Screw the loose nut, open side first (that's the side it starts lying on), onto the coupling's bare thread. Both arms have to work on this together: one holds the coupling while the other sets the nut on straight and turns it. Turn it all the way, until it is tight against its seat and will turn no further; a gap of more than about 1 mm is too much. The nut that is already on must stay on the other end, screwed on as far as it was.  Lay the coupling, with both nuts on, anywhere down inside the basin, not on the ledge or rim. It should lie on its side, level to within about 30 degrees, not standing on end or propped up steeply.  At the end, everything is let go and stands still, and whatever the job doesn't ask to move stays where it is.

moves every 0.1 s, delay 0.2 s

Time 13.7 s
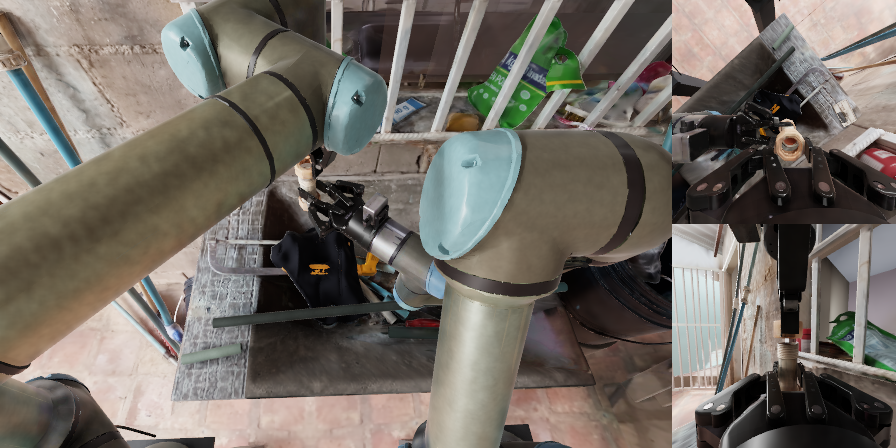C558 R487632356423500564564500577032 L489617355500600500423500564045

L499501502
L499502503
L499502503
L500503501
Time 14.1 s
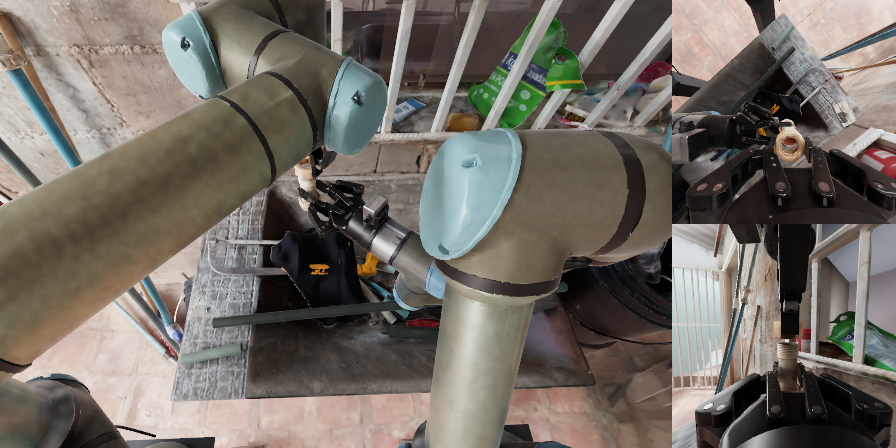C558 R487632356423500564564500577032 L488618355500600500423500564045

L500503500
L499505500
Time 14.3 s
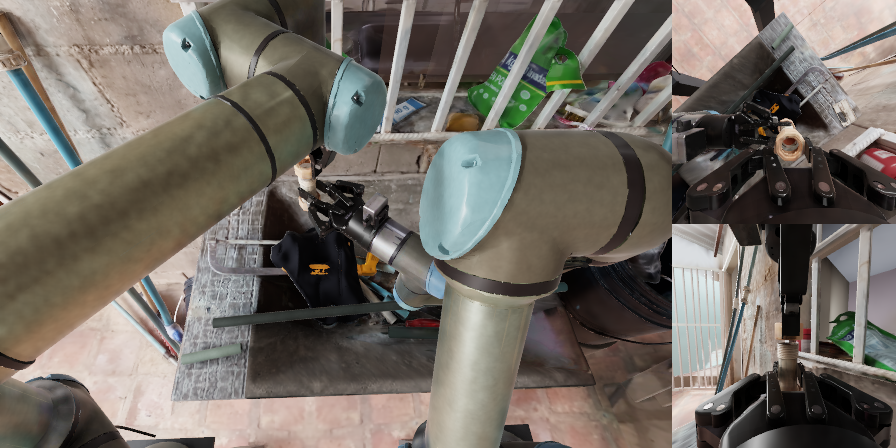C558 R487632356423500564564500577032 L488618355500600500423500564045

L500503500
L500503500
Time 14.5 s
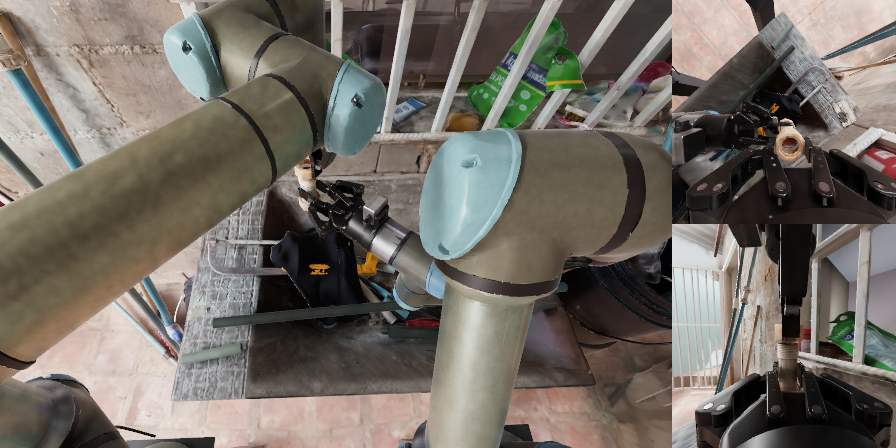C558 R487632356423500564564500577032 L488619355500600500423500564045

hold
L500502500
